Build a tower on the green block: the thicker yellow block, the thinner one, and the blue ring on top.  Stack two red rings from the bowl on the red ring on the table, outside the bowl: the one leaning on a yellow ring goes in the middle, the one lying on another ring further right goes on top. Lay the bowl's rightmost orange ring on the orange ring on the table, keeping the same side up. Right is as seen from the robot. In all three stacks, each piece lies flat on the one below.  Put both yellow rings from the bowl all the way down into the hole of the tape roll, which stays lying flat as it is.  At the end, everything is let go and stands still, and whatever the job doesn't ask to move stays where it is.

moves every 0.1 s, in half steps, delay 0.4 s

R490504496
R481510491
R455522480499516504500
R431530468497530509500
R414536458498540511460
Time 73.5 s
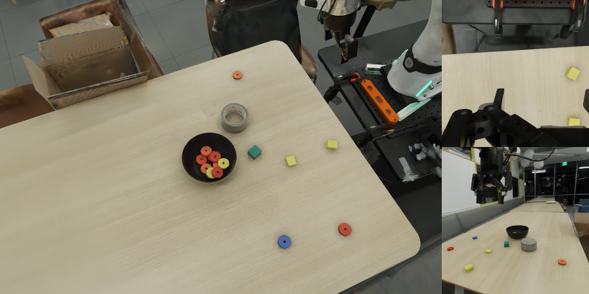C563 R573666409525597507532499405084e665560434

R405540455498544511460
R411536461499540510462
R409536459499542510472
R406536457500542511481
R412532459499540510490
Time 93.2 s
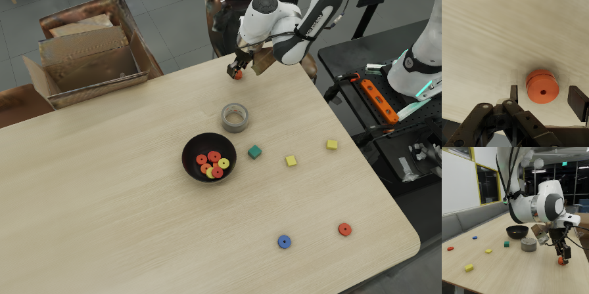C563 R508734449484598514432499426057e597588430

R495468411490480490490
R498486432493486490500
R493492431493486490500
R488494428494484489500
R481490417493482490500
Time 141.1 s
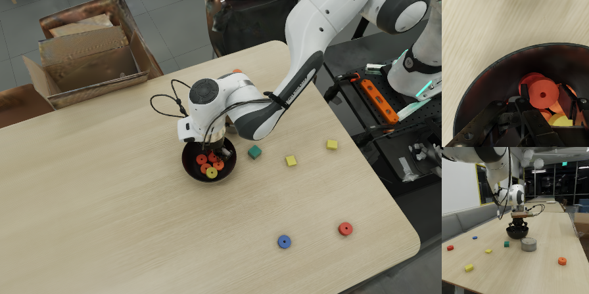C563 R487733361505600501580497440036e583619409

R504498501
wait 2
R503488497
R500476497
R500448497500502500490
R500422497
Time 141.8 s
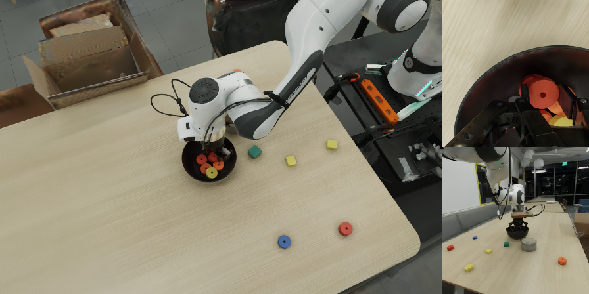C563 R488733362505600501579497439036e583618409

R533408482500508500490
R565404465501514499490
R593428453500516497490
R604450450501516499490
R603470451500516500490
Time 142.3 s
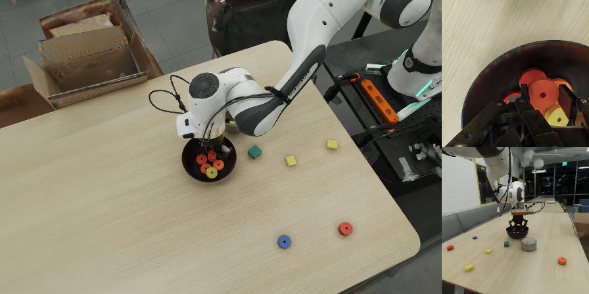C563 R487727361504600501579498439036e585615409

R574486468501512501490
R570492469500512500490
R567492466499514501490
R575490458499516501490
R557490465500512503490
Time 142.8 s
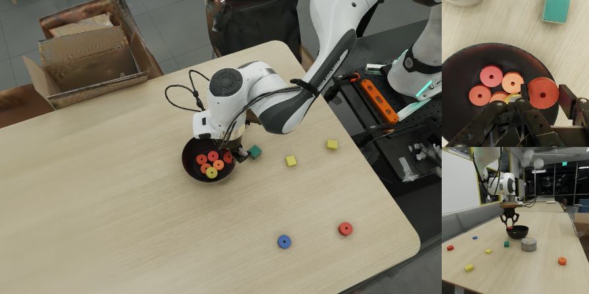C563 R501716352504600500575497434036e592601408

R561488461500512503490
R562486457499512504490
R570486451499514504490
R554488460499512504490
R558486458497512503490
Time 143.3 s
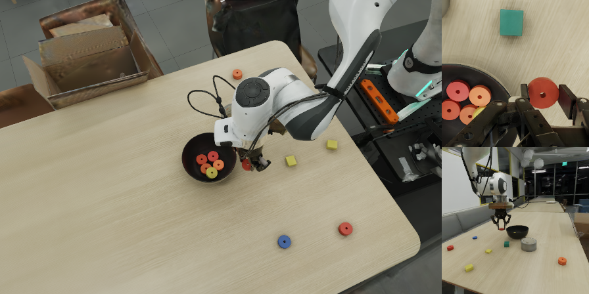C563 R514716346505600500570497429036e597593407

R561486455497514503490
R569486452497514503490
R552486459499512501490
R556486457499512501490
R558484453497514503490
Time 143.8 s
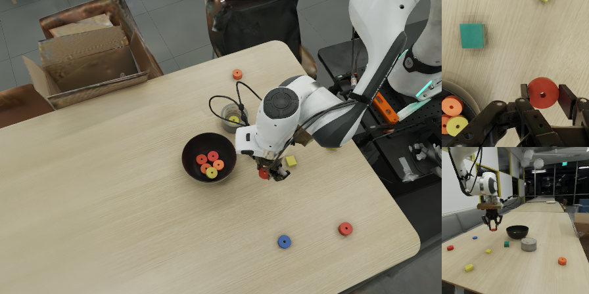C563 R526715339503600500566498425036e603588404

R566486447499514504490
R552486456497512503490
R555486453499512504490
R556484451497512503490
R565486445499514504490
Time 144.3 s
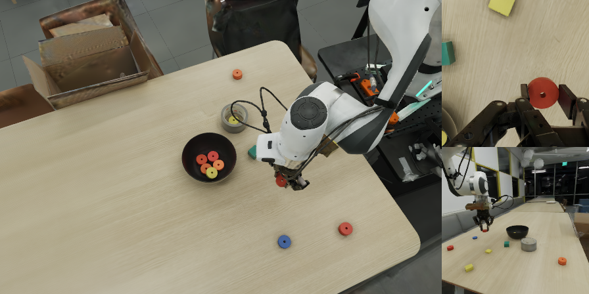C563 R538714332503600500561498421036e608584402

R548486454497512503490
R552486453497512503490
R553486451499512504490
R565486445499514504490
R549486453499512504490
